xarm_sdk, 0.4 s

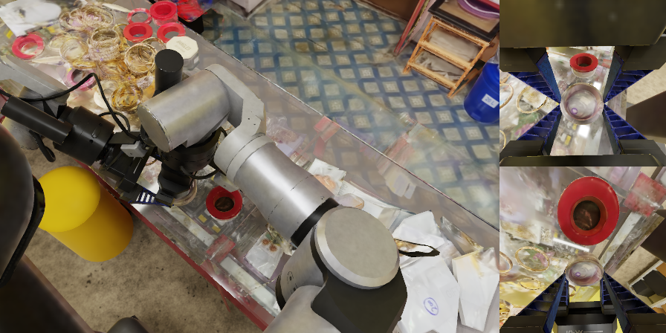R 293 110 35, -7 16 -98, -93 -37 1, 73. L 290 117 14, 31 -78 -54, -93 -37 0, 71. Camera 151 -191 697, 35 30 -89, 65 -76 0
right.set_servo_cartesian([293.3, 110.0, 35.4, 179.7, 10.0, -68.3])
right.set_gripper_position(599)
left.set_servo_cartesian([290.5, 117.5, 13.6, -179.8, -57.3, -68.4])
left.set_gripper_position(586)

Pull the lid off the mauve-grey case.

right.set_servo_cartesian([292.5, 110.8, 54.9, 179.8, 10.1, -68.2])
right.set_gripper_position(512)
left.set_servo_cartesian([288.5, 116.1, 11.7, -180.6, -57.2, -67.6])
left.set_gripper_position(487)
